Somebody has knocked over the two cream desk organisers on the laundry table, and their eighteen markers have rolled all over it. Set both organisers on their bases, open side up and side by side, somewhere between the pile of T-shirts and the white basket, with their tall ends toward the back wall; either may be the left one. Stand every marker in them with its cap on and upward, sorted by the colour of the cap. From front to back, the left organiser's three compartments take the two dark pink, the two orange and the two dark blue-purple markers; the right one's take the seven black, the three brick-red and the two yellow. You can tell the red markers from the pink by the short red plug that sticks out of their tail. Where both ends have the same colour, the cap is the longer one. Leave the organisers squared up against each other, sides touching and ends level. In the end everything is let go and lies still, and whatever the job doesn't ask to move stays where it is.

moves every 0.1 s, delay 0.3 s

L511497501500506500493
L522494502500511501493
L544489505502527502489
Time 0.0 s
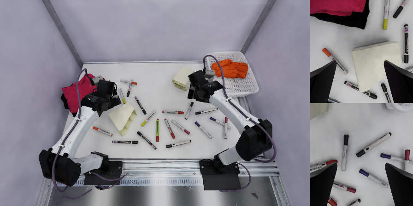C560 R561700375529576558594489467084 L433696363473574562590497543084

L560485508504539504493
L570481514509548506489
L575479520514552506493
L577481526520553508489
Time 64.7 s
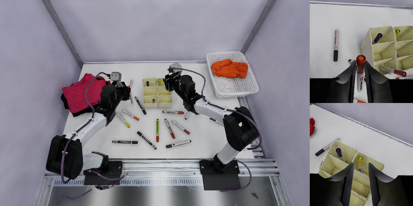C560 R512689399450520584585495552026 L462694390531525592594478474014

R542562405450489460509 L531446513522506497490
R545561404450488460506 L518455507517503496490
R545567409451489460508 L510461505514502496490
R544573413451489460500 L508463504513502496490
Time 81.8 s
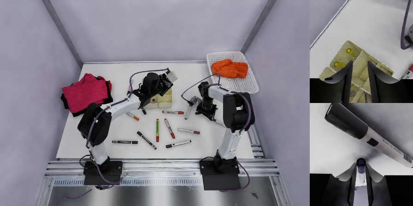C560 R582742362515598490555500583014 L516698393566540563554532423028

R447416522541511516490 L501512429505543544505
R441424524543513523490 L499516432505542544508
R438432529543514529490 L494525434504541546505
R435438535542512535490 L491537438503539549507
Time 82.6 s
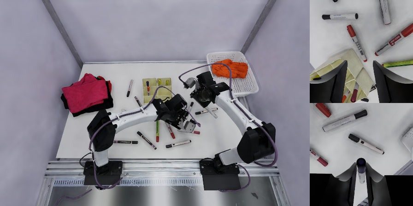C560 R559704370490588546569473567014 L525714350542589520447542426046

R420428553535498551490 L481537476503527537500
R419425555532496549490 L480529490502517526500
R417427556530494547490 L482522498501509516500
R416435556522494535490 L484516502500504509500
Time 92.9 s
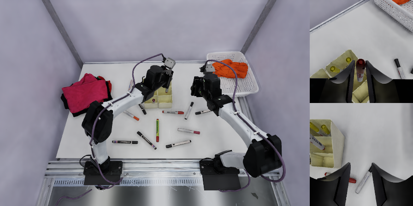C560 R550693386485552584599515508035 L518689401558533575579500439019

R497541477466549524500 L504549508
R496542475465549524500 L504540508
R495542473464548524500 L503524507501499500514
R492541471464546524500 L503513507501499500507
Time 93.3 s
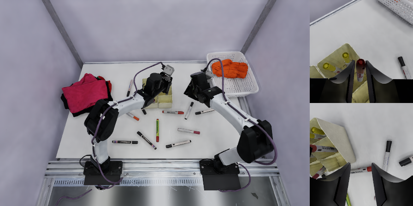C560 R545703384499573568586535463035 L518701401558531575579500439019

R490541470464545525500 L502510506501499500506
R491540472463546525500 L501512505
R492540473465544524500 L498504501
R490538475466541523500 L495495497
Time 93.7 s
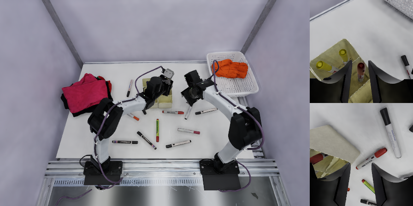C560 R541715381503590543553535422035 L519706402559529576579500439027

R491531478472533519500 L481490483497502514500
R494529478476526515500 L466484468496504526500
R498522478481517508500 L453487458495509540500
R500515481486510504500 L446497453495513549500
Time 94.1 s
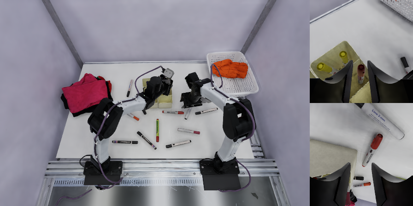C560 R538725378491598518511519402035 L519705402559529576579501439025

R502510485490506501500 L444521453491518557507
R503508486491504500500 L444537454488521561507
R505509486492503499500 L444542455486525561511
R506509485492502498500 L444538453486528559506
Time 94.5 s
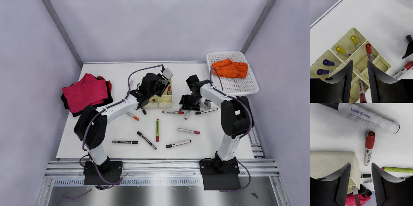C560 R536729376483598509494508400035 L507696392554545571571522433026

R506509485492502498500 L446534454485533555509
R505508487493501498500 L448531455484536552505
R504505490495501498500 L450533457482538549509
R502502494497500499500 L451536459480540547506
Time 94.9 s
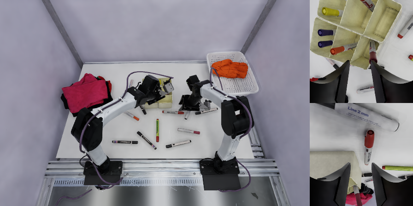C560 R536730375482598507492506401035 L493708382535576555537542417038

R501500497 L454543461477542545505
L456552461474542544500
L462557465474537538500
L467557468475532533500
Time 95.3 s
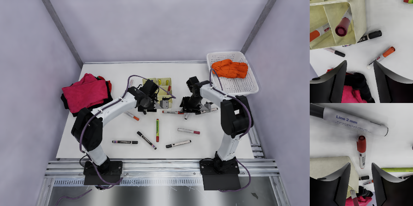C560 R537732373483599502490500400035 L480715372515592536491537408047

L477547476482522523500
L484538482487515515500
L489531486491509510500
L493528490494506508500
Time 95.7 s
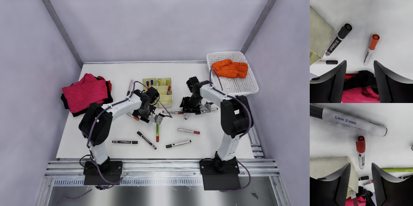C560 R537732372483599502490500400035 L472730366494598517455512412048

L494526491495504507500
L493524490495504507500
L492518490495504507500
L493513490495504507500
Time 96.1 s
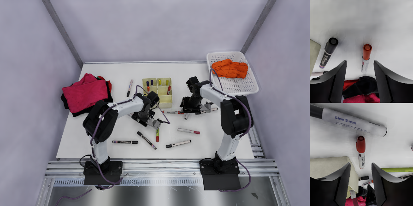C560 R537732372483599502490500400035 L471737364490599513448506415048

L493510489494503507500
L492510488494503507500
L491510487493503508500
L491509487493503507500
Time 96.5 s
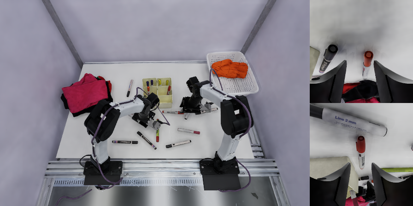C560 R537732372483599502490500400035 L471740365491599514448507415048

L491508488494503507500
L493504491495502505500
L494501493497501504500
L496500495498500502500
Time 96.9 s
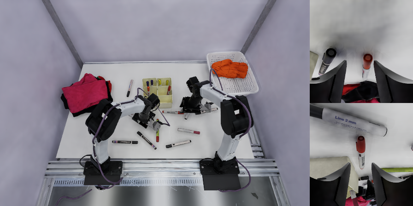C560 R537732372483599502490500400035 L471742364489599512446504416048

L498500497
hold
hold
hold
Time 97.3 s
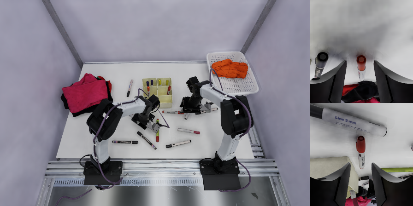C560 R537732372483599502490500400035 L469743362485598509445500416048

R499510501500498500500 L500500500500500500460
R498520502500497499500 L500500500500500500460
R498527502500497499500 L500499501500500500465
R498531501 L500499501500500500487
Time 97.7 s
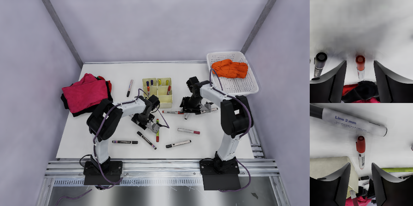C560 R537732372483599502491500400035 L469743362485598509445499416042

R498526500 L500485501500500500487
R498520501 L500471500500500500487
R497513503502499501500 L495456499504490487490
R497509502 L494442501509480474490
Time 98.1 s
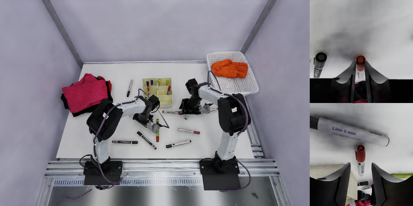C560 R537738372484599500492498400035 L469743362485598509445499416014

R498508500 L494434504514471461490
R499507499 L493436505514465455490
R499507499 L502444509512464452490
R499507498 L512449514511464450490
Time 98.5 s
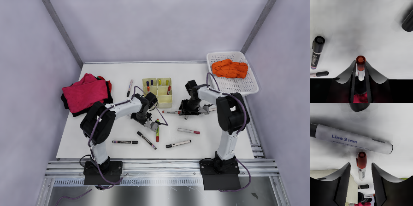C560 R537740373484599501492499400035 L466733360493599510452505413014

R499506498 L521446521512464449490
R499503499 L526441527514464447490
L532435535515464446490
L535430541517464445490
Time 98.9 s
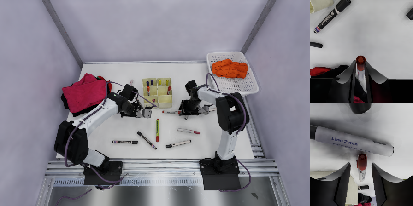C560 R537742373483599501492500400035 L461717361525593525493528404014

L540424550517463445490
L543420556518463445490
L549415565519463446490
L553413572520463447490
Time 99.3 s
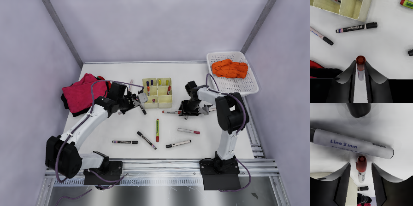C560 R537742373483599501493500400035 L466704367547574548540531414014

L556420576518471457490
L553420580518477466490
L540429568517485475490
L529442554516490481490
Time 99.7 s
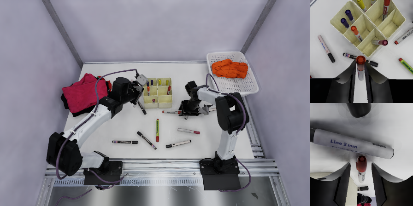C560 R537742373483599501493500400035 L479693381550550571576514436014

L516456532513494486490
L510461520512496489490
L507460514512498490490
L507457512512498490490
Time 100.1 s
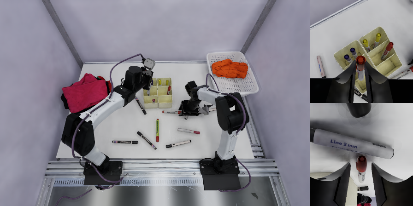C560 R537742373483599501493500400035 L491685398546538580586505448014

L507457512512499490490
L507458512512499490490
L507461511511499491490
L505470508509500493490
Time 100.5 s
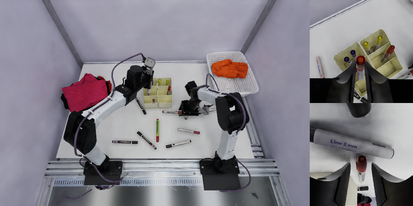C560 R537742373483599501493500400035 L492685399545538581587504450014

L503481505506500495490
L501490502504500498490
L500496501
hold
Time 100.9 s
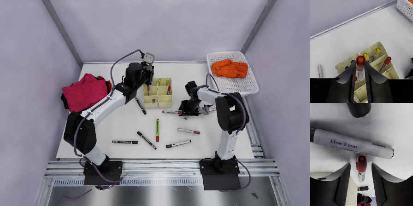C560 R537742373483599501493500400035 L493677402546528584587502451014

hold
L499502499
L499502499
L499502499
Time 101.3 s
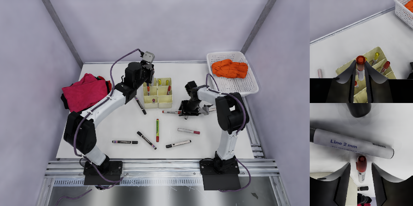C560 R537742373483599501493500400035 L494675403547525585587501451014

L499502499
L499502499
L499502499
L499502499
L499502499
L499514499
L499526499
L499541499
L499550500
R500500500501500500464 L500551502
R500500500501500500464 L502551504
R500500500500500500478 L502552505
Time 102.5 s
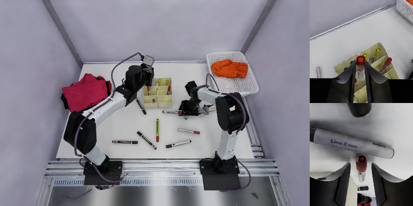C560 R537742373483599501493500400035 L493682402547527584587502451014

R500500500500500500482 L502550505
R500486500501499500482 L501540505
R500473499501499500482 L501531504
R497462501511487494490 L500518503502500498514
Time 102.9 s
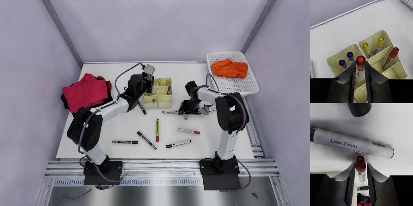C560 R537742373483599501493500400018 L493697401547528584587502451014

R494453502521476488490 L500510502502500498511
R490448503531466482490 L499507502501500499510
R489448506535462478490 L499510500
R491450512537461476490 L497502495
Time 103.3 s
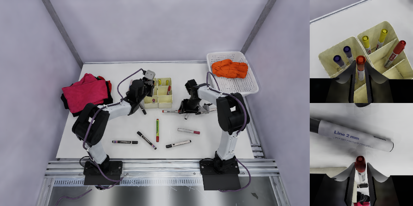C560 R536738373485599503497502400018 L494705402547526584587502451019

R493452518539461475490 L495493491
R492450523541461475490 L493487474500510510500
R491446526542461476490 L492481457503520519500
R490444528543460476490 L495486444506531529500
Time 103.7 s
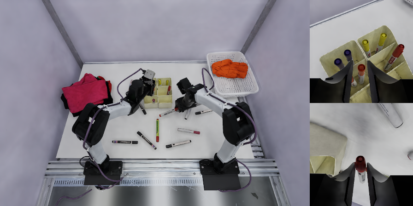C560 R529724371495596527537527411018 L494703402547524585587502451025

R489444528543460476490 L501499438506539535500
R488444530543461476490 L505520437505544541500
R485440532544461476490 L506538435503546545500
R482436534545460477490 L507545433503547546505
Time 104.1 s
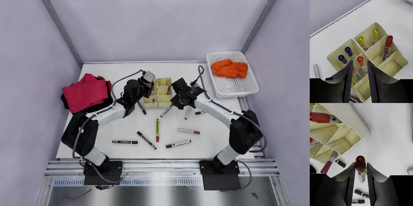C560 R524710374494582557575542448018 L492693393557525579577518439025

R480432535546460478490 L508543431504548545505
R477428538546459479490 L507536432505549544506
R472425538546457480490 L505530436506549542500
R467428545539464484490 L504527439507548541500
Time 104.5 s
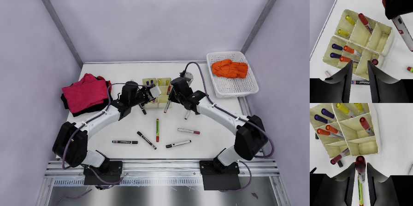C560 R519698381481562576595533497018 L494698377570545556535546418027

R463428554534471489490 L502530439507548541500
R463447551525482495490 L499536440506547543505
R470472539517489499490 L495540444507545544505
R483487522511494501490 L491545449507544545505
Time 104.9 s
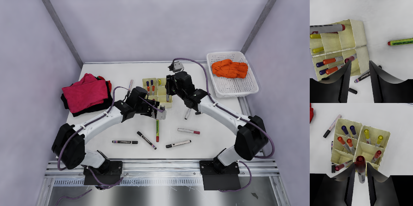C560 R512685390460543581591508541018 L498705360567569529477556421031

R491486514509497502490 L488546451507543546500
R495476511510499505490 L487546457508543545500
R496471510510499506490 L487545461509542545500
R497471510510500506490 L484544471508536539500
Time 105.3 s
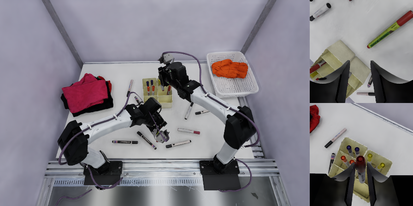C560 R504682399452538579585498552018 L502715344546588511426545450037

R497472510510500506490 L483541480506530534500
R498474509509500506490 L482535491504519524500
R499478508507500505490 L483530496502510516500
R499484505505500504490 L485527498500505511500
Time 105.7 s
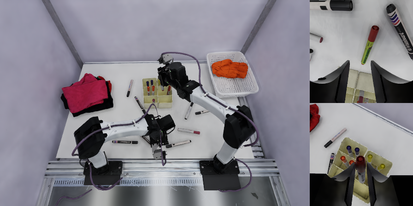C560 R503682400451537579585497553018 L503728331515599507402516489037

R500489503503500502490 L484529497499502509500
R499495500 L484529495498501508500
L484527495497501508500
L485519495497501507500
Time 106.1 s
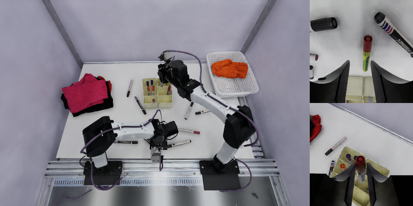C560 R503676402450530581585497553018 L503735331506599511400506501037

L486514495497501507500
L484512494497500508500
L483512493497500508500
L482512493497500509500
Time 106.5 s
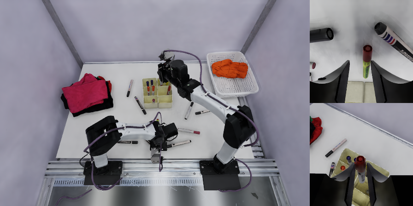C560 R503676402450529582585497553018 L503740331506599511400506502037

L481512493497500509500
L482511494497500508500
L486507495497500506500
L490503496498500504500
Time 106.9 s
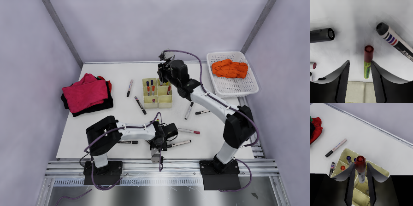C560 R503676402450529582585497553018 L503740331506599511400505502037

L495501497499500503500
L497500498
hold
hold
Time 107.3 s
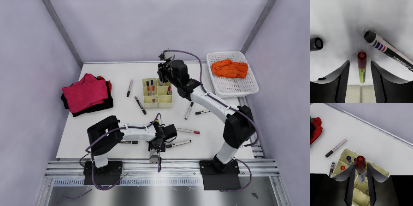C560 R503675402450529582585497553018 L500743330500600510400500502037

hold
L502499501
L502499501
L502499501
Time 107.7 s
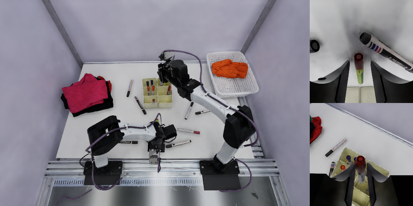C560 R503676402450529581585497553018 L499743330499600509400498502037

L502499501
L502499501
L502499501
R500511500 L502499501
R500522500 L502499501
R500536500 L502499501500500499463
R500549500 L502499500500500499463
R499553501 L502499501500500499477
R498552504 L502499501500500499486
R497553506 L502484501500500499486
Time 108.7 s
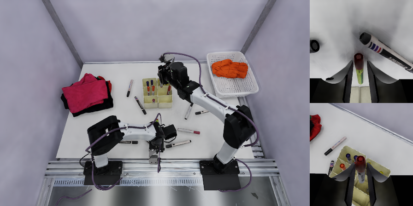C560 R503681402450530581585497553018 L499743330499600509400498502020

R496557506 L502470500500500499486
R497553505 L500448501497491491490
R498545503 L498431503494482482490
R499530503501501501514 L496426504490471471490
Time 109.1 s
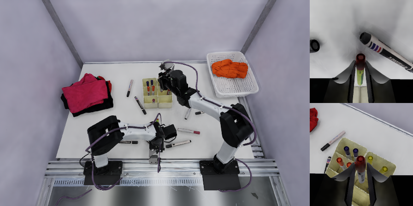C560 R503692401450529581585497553018 L499742330498600509400498502016

R500521502501501501506 L495430506486463465490
R500519501500501500505 L497442506483459463490
R500521500 L500451505481459462490
R503515496497500498500 L504456507480459460490
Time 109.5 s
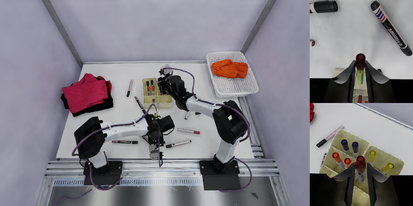C560 R503700402450528582585497553023 L499724333515599507402515486016

R506506492497500498500 L508458510481459458490
R518499478490508503500 L512456515482458456490
R529492464483517508500 L515454520483458454490
R541495453475528515500 L518452525484458452490
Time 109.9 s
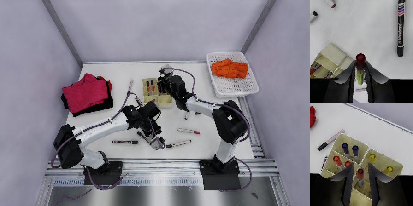C560 R502699403449525582585497553024 L495709337544590507427540445016

R548501450470536519500 L518450530485458451490
R553522450464540520505 L520447535486458451490
R557542450459543520505 L520444540487458450490
R559553448457544519508 L519442547489457450490
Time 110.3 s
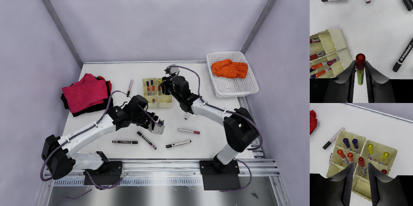C560 R509691394457530585590511542024 L495700343567571520475548416016

R559554445457545519505 L516441553490455450490
R560553444458545519508 L515441564490454450490
R559551444459546519505 L515443572490453451490
R561553444459546518507 L517444585493461458490
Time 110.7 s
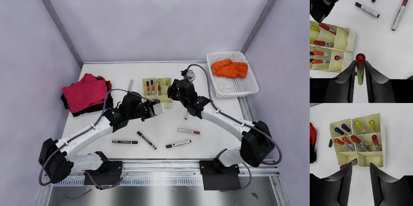C560 R520693381476549584591541502031 L499690353577548542528534410016

R559554443458546519505 L520435593499468464490
R555555441458544520508 L520435595505480472490
R551554439458543521505 L519446589507488479490
R545554439458542521505 L515463566507495486490
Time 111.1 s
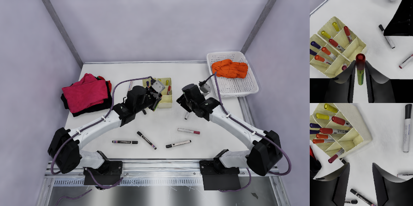C560 R534701368493572569571552453039 L504685372566535567569507428016

R541554440458541522500 L512474548507498489490
R535555443459540522500 L509476524507501491490
R530556445460538522500 L508471512508502491490
R518552454466531519500 L506466507509502491490
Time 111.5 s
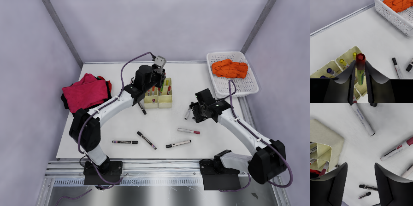C560 R550713355498590544532542415047 L509679398558528577581496441016

R509548462471524516500 L505464506510501491490
R501542472479514511500 L504465506510501491490
R499537481486508507500 L504466506510501492490
R498531487491505504500 L503468506509501492490
